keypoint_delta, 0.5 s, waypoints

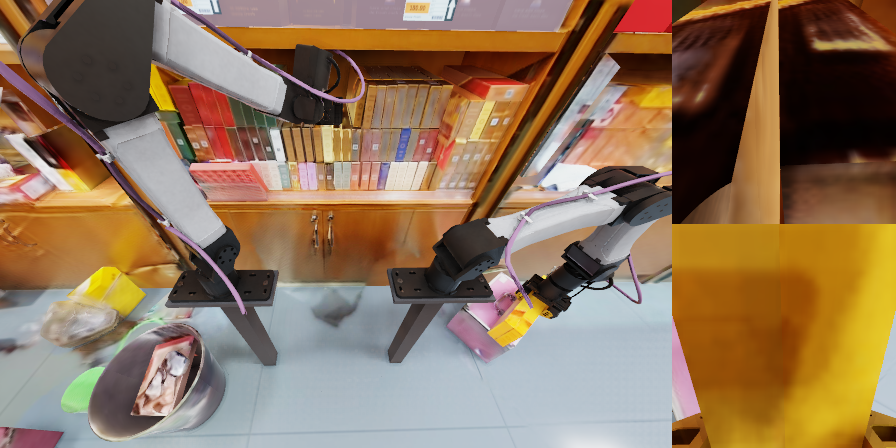R 635 663 333, 1 100 1, 57 0 -82, 50. L -55 186 656, -2 27 96, 100 2 2, 92. Camera 928, 1 69 73, 100 -1 0

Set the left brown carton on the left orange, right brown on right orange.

R499501500483499524517499475 L500500500421501498578503501
